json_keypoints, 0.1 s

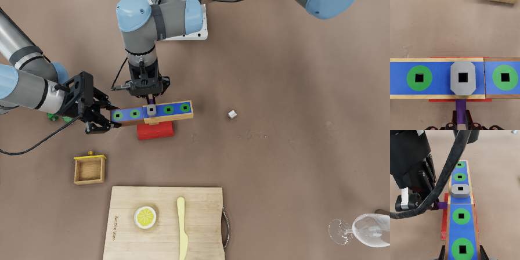R 499 -180 99, -7 64 -76, 99 11 0, 49. L 428 -82 75, 16 2 -99, 11 -99 0, 15. Camera 848 10 803, -39 5 -92, 5 100 4
{"right": {"points": [507.8, -256.9, 190.4, 464.8, -183.7, 98.8, 533.6, -176.3, 98.6]}, "left": {"points": [409.3, -84.3, 193.5, 430.3, -99.9, 75.1, 426.4, -64.8, 75.0]}}

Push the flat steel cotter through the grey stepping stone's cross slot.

{"right": {"points": [507.7, -257.1, 190.4, 485.1, -181.7, 98.8, 513.1, -178.6, 98.7]}, "left": {"points": [413.0, -83.5, 193.5, 433.1, -91.4, 75.1, 430.9, -71.5, 75.1]}}
